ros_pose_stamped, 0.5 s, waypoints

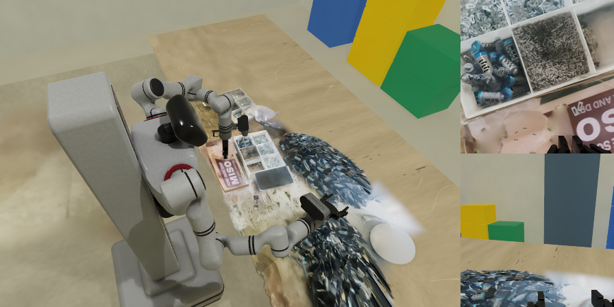R 522 -332 175, 93 25 -25, 26 -97 1, 63. L 265 149 44, 0 0 -100, -40 -92 0, 11. Camera -59 -686 1105, 25 60 -76, 92 -39 0
right_pose: {position: {x: 0.5218, y: -0.3316, z: 0.1755}, orientation: {x: -0.785, y: -0.105, z: -0.606, w: 0.077}}
right_gripper: {position: 0.0628}
left_pose: {position: {x: 0.2654, y: 0.1494, z: 0.0438}, orientation: {x: -0.979, y: 0.206, z: -0.001, w: 0.001}}
left_gripper: {position: 0.0111}

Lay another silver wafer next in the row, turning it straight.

left_pose: {position: {x: 0.2873, y: 0.1179, z: 0.0462}, orientation: {x: -0.956, y: 0.292, z: -0.004, w: 0.000}}
left_gripper: {position: 0.0107}
